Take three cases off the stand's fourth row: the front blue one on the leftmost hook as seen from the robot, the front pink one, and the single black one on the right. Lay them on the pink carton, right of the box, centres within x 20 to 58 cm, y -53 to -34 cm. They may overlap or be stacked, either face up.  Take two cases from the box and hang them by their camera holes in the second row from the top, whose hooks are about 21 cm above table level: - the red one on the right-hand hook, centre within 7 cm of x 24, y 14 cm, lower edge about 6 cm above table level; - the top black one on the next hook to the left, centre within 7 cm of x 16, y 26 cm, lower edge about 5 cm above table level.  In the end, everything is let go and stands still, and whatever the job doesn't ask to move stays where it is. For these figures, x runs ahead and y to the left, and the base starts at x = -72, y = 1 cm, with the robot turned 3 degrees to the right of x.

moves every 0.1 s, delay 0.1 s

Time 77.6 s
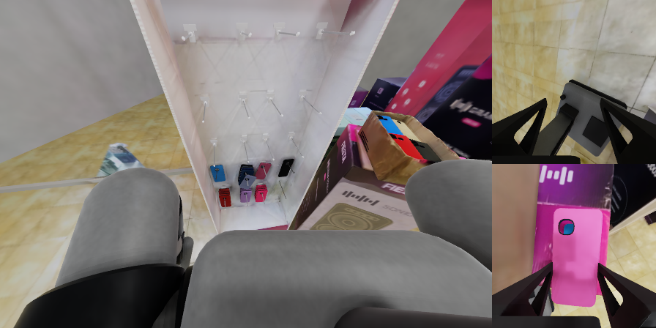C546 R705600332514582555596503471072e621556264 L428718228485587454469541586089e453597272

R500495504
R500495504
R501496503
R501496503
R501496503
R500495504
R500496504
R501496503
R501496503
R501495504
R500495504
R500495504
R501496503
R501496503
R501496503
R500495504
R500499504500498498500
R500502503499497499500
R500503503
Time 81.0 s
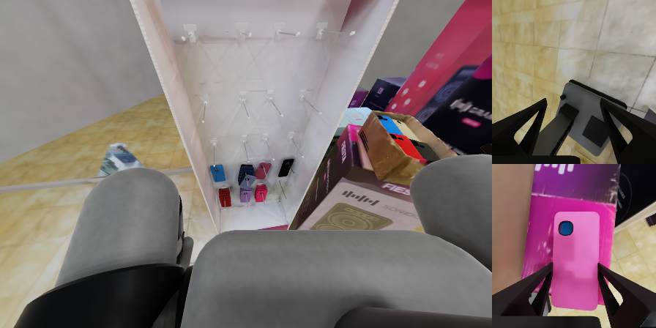C546 R706607332513582555597502474071e620556267 L428718228485587454469541586089e453597272

R500500500500500500500
R500500500
hold
R499502501
hold
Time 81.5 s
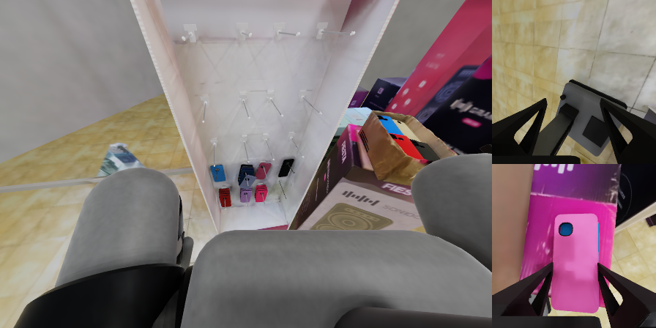C546 R706607332513582555596502474071e620556267 L428718228485587454469541586089e453597273

R499500502
R498501502
R498501501
R498500502500499500519
R499502501499499500519
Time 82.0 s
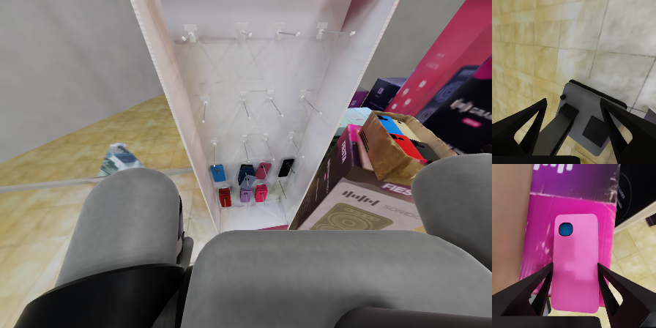C546 R706608332513582555596502474076e620556267 L428718228485587454469541586089e453597272

R498501502500499500513
R498498503
R498498504
R498500502
R498500503
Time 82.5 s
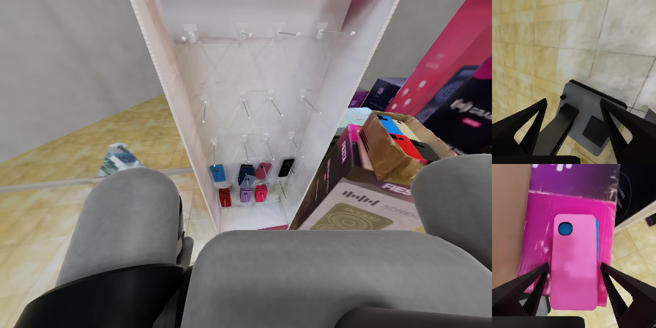C546 R706608331513582555596502474088e620557266 L428718228485587454469541586089e453597273

R498500503
R498499503
R497486496505497497500
R496473489509495494500
R496485484504496495500
R491506476505496496500 L500508500
R486510471510494494500 L500517500
R490516477506495496500 L500516500
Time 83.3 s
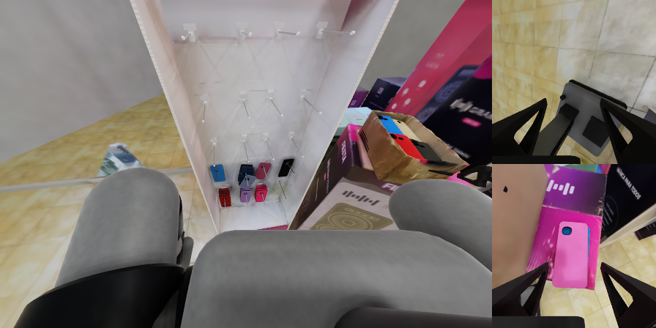C546 R706595324519571568598495478088e619569251 L428718228485587454469541586089e453597273

R484529480503496498500 L500517500
R480521479506495496500 L500517500
R479518477507494494500 L500519500
R475531480506495496500 L500519500
R472533483506495497500 L500519500
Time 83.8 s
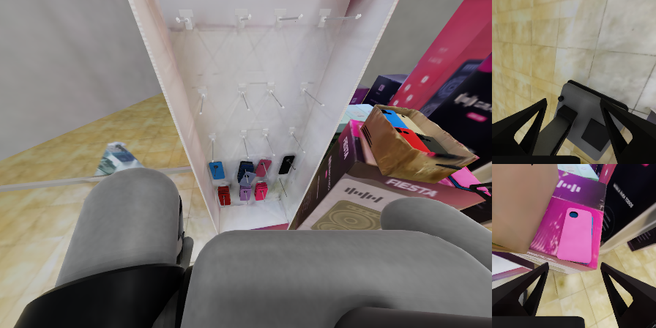C546 R699595313520561576598487484088e611582237 L428718228485587454469541586089e453597272

R472531485506495496500 L500520501
R483521491504497497500 L500514500
R481523499504497498500 L500514500
R476523505505496496500 L500515500
R471528505506495496500 L500518500
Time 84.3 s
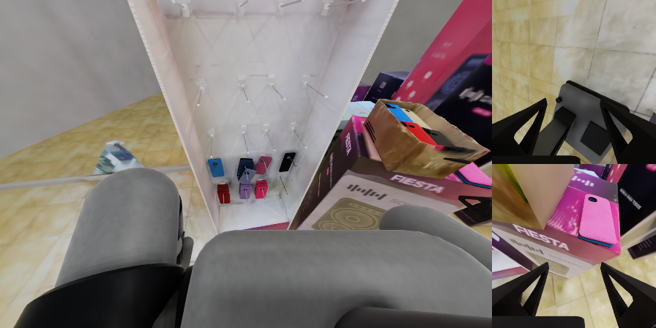C546 R688599308518553583598482490088e600591229 L428718228485587454469541586089e453597272

R482525500503498499500 L500514500
R481524505503498499500 L500514501
R476522513505497497500 L500514500
R471527516506495497500 L500517500
R480525507503498499500 L500514500
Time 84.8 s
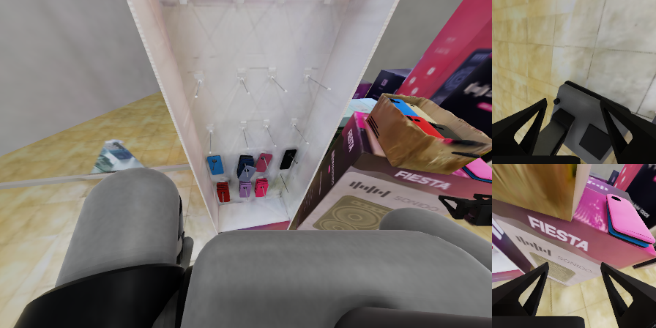C546 R677602311517546587597478493088e591597226 L428718228485587454469541586089e453597273

R481521509503498499500 L500514500
R476520515505497498500 L500515500
R471524519506496498500 L500518500
R480521511504498499500 L500514500
R480519511504498499500 L500514500
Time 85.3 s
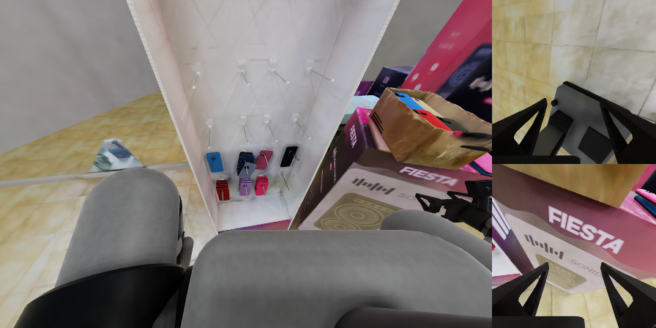C546 R667607316514540591597476496088e584601225 L428718228485587454469541586089e453597272

R476518515505497498500 L500515500
R470523519505497499500 L500517500
R480519511503499500500 L500514500
R480517511504498499500 L500514500
R476517514505498498500 L500515500
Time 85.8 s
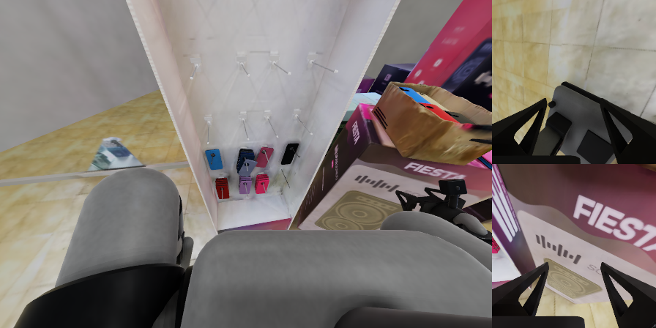C546 R657610322511534594597475497088e577604224 L428718228485587454469540586089e453598272

R469522518506497499500 L500518500
R480518510504498500500 L500514500
R481516510504499500500 L500514500
R474515514505498499500 L500515500
R466519518506497500500 L500517500
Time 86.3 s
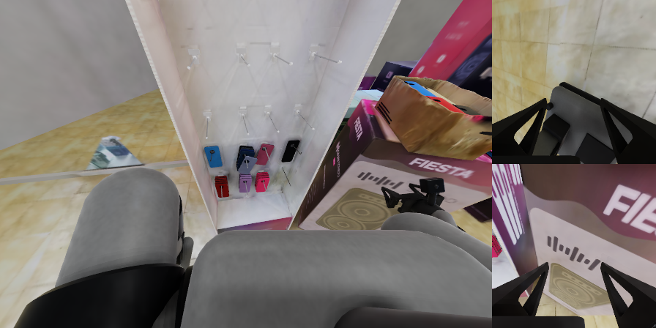C546 R644611330507525597597475500088e571606224 L428718228485587454469540586089e453597272

R480516510504499500500 L500514500
R479514509504499500500 L500514501
R473513512506498500500 L500515500
R466517515507497500500 L500518500
R479515509504499500500 L500514501
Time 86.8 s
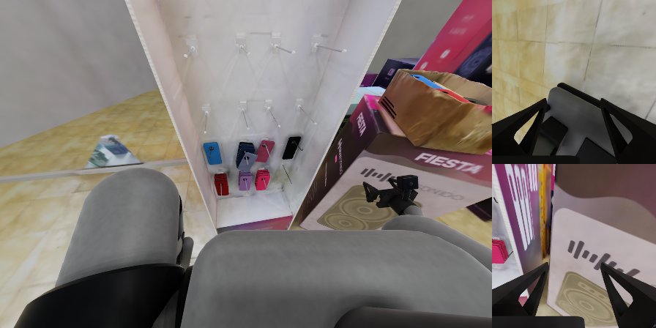C546 R631613336504517598597476501088e565607224 L428718228485587454469540586089e453597272

R479513508504499501500e483516504 L499513501
R472511511506499501500e480518505 L500514500
R464513514508498502500 L500517500
R478510508505499501500 L499514501
R478511507505499501500 L500514501
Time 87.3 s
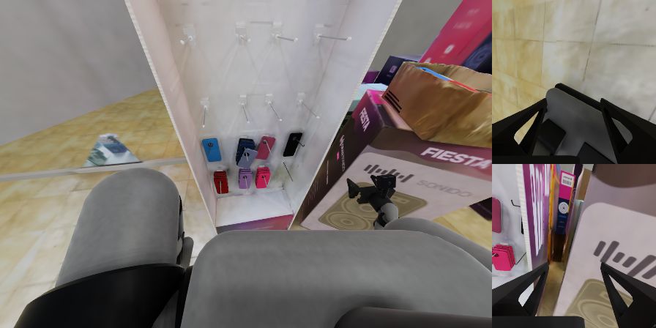C546 R619613340501510599598478501088e558609225 L428718228485587454469540586089e453598272

R471509509507499501500 L500515500
R464513511507498502500 L500518500
R479510506504499501500 L499514501
R478508506505499502500e484513503 L499513501
R471507508507499502500e481514503 L500514500
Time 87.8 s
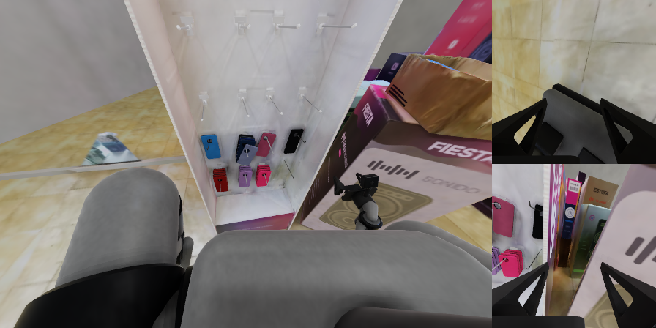C546 R607613343498502600598481502088e553609224 L428718228485587454469540586089e453598272

R463510509508499504500 L499517500
R481507504505500502500e496511496 L499513501e500512500
R492503502503500501500 L499508501
R484502504505499501500 L499509500
R484500504505500502500e500507497 L500508499e500508499
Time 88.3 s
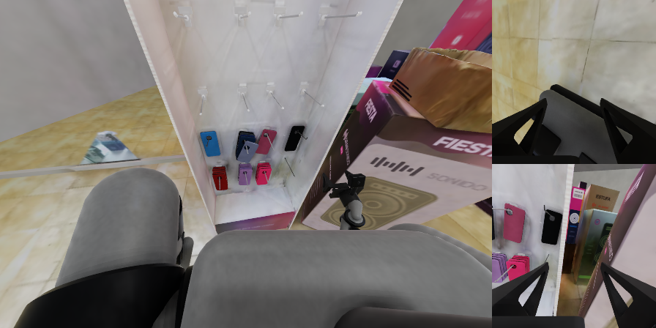C546 R595611347496492600599485502088e548609223 L428718228485587454469540586089e453598272

R477506505505499503500 L500512500
R472507506506499503500 L499514500
R474506506506499503500 L499512500
R493505502e502506498 L499507501e501507498
R486504505504500503500 L499509500
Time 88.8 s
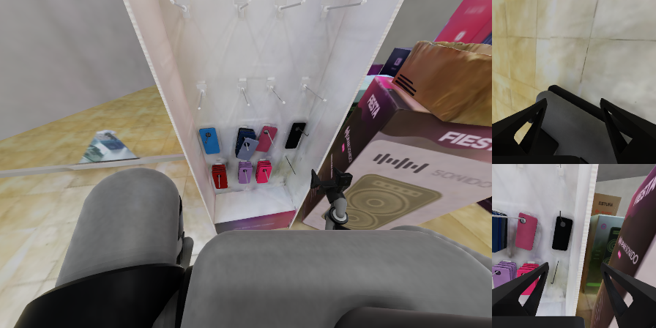C546 R585610349496486599599490503088e546609223 L428718228485587454469540586089e453598272

R485500505504499502500e506507499 L500508500e500508499
R478503508506499504500 L500512500
R474505510507500505500 L499515500
R477504509506499504500 L499512501
R496500504503501501500e509508501 L499507500e500506500
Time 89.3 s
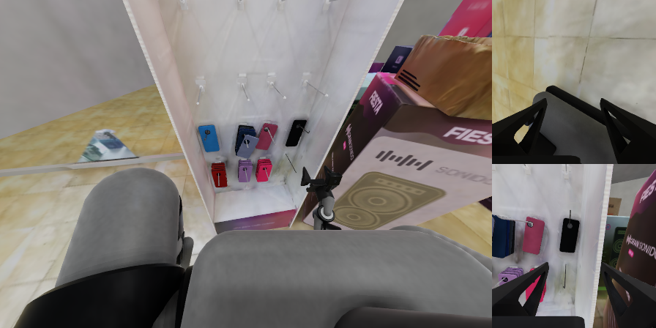C546 R575608351495479598600497504088e547608223 L428718228485587454469540586089e453597272

R492495512505501503500e509505510 L499502500
R488494513505500503500e511503510 Le500500500
R481493519507500505500
R490493512505501502500e508503512 Le500500500
R488495512504500503500
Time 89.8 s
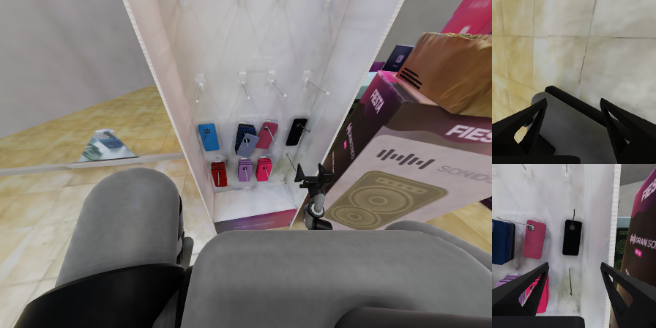C546 R570609356498473596600502502088e550609226 L428718228485587454469540586089e453597273

R496493506503500501500e510501506 Le500500500
R494492519505501503500
R495492517504501502500e508502518 Le500500500
R493489524505501504500
R494488525506501504500
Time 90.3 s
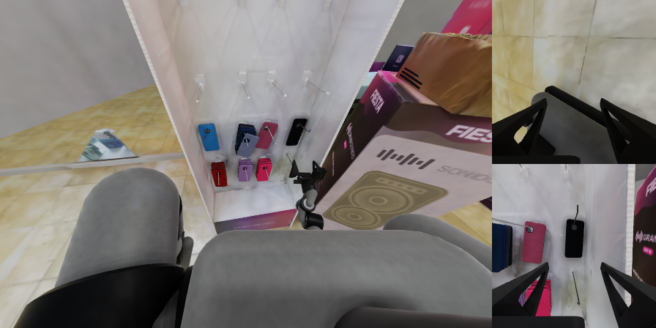C546 R567608363501469595600506501088e552610234 L427718228485587454469540586089e453597273

R494491528505501504500
R496489524504501502500
R497490520
R497491516
R498492514
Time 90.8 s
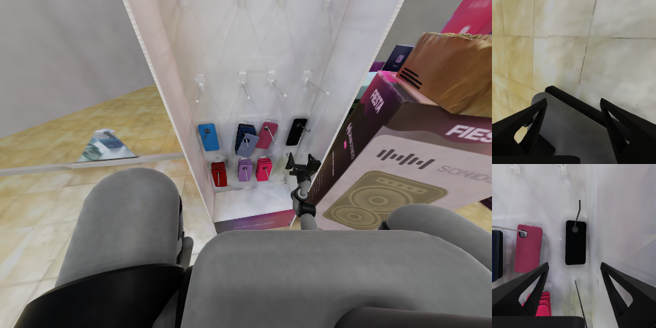C546 R566608373503467594600510500088e552611244 L427718228485587454469540586089e453597273

R498492512
R498491510
R498492509
R498493510
R499493510
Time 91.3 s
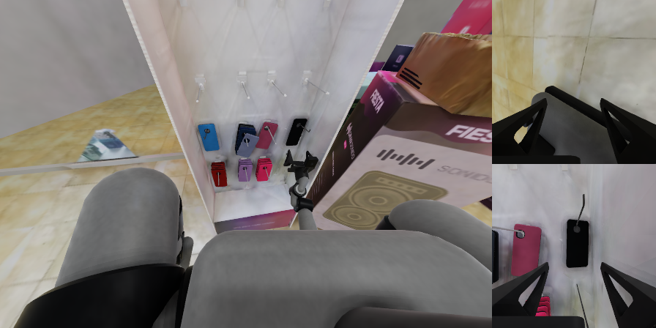C546 R564608378503467594600510501088e552610248 L427718228485587454469540586089e453597273

R500492507
R500492504
R500493502
R500494502
R500494502
R500494502
R500493502
R500493502
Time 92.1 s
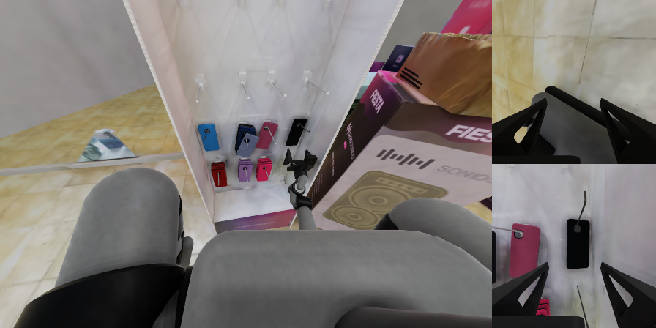C546 R564607379503466594600510501088e552610250 L427718228485587454469540586089e453597273

R500495501
R500496501
R500496501
R500496501
R500496501
R500496501
R500496501
R500496501
R500496501
R500498501
hold
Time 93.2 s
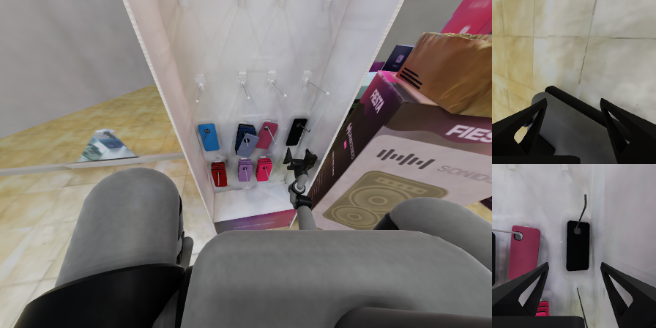C546 R564606379503465594600510500088e552610251 L427718228485587454469540586089e453597273

hold
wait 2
R502499515500500501500
R504498530500499502500
R505493538501498503500
R502491527502498502500
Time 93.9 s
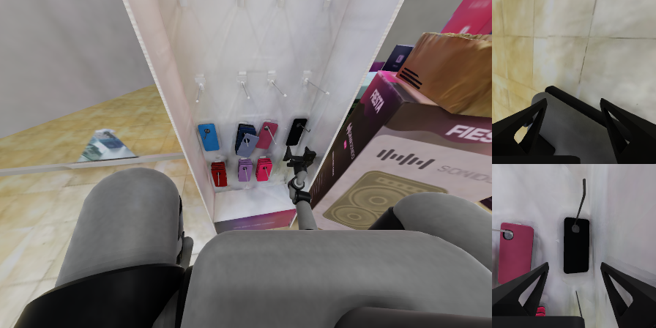C546 R566607387504466594599511500088e552608258 L427718228485587454469540586089e453597273

R500494525
R501499526500498502500
R501499525499498502500
R499493521
R497496518
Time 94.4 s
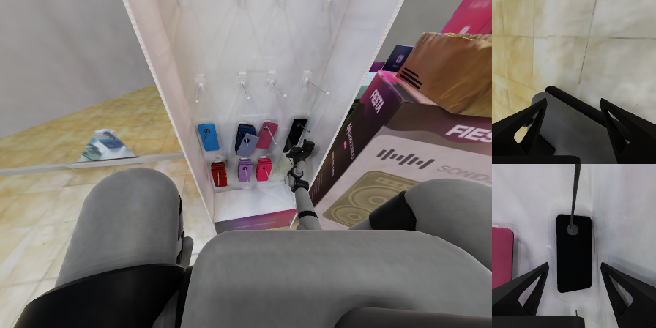C546 R567605399503466594599513501088e553603271 L427718228485587454469540586089e453597273

R498500511
R498500509
R498500509
R498501509
R498499507
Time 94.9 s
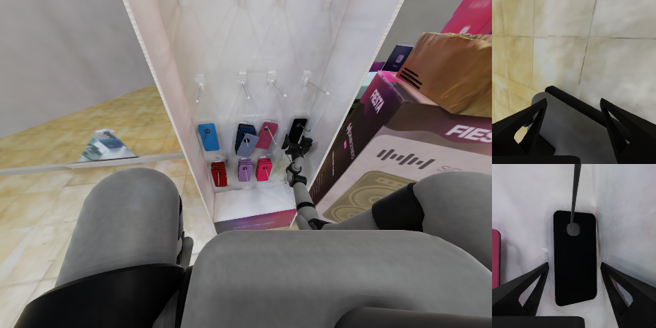C546 R567605405504466594599514501088e554600278 L427718228485587454469540586089e453597273

R497499504501495499500
R496499502501493499500
R497501499500492500500
R497503497499492500500
R499503496499491500494
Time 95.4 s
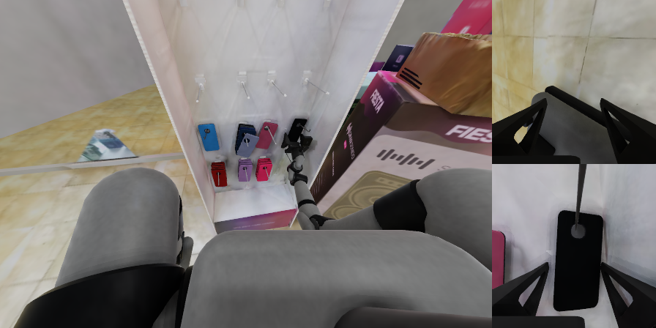C546 R565603406494465593598513511088e555599280 L427718228485587454469540586089e453597273

R501504495500490500494
R501504496499494500488
R501505498499498500488
R501504499499499501488
R500503499500499501488
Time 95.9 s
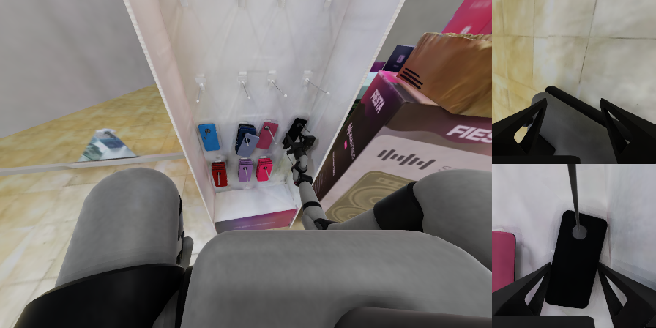C546 R565603405486465593597513519078e558600278 L427718228485587454469540586089e453597273

R499504499500499500494
R499504499499499500494
R499504499499499500494
R499505499499499500504
R499504499
R499504499
R499504499
R499503499
R499503499
R499504499
R499504499
R499504499
R499504499
R499504499
R499504499
R499504499
R499504499
R500504499
R500504499
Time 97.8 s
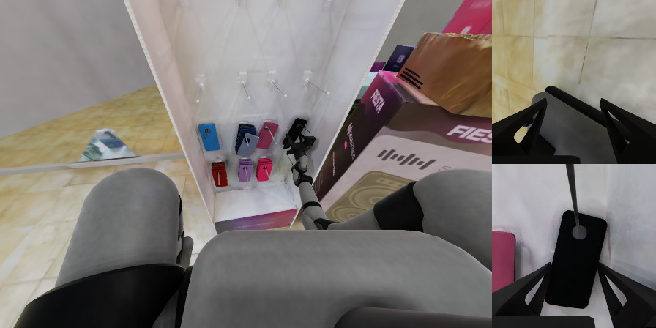C546 R565603405486464592597513520078e558600278 L427718228485587454469540586089e453597273

R500499496499502500500
R500494493498505500500
R502492487497507500500
R501492484495506500500
R505495475491506499500
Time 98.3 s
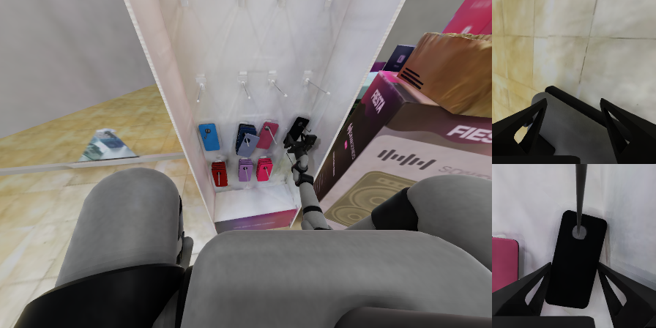C546 R565600402492468594598514513078e557603271 L427718228485587454469540586089e453597273

R507497468487506499500
R508498464486506499500
R507499464486505500500
R506498468489504500500
R506496472493504499500
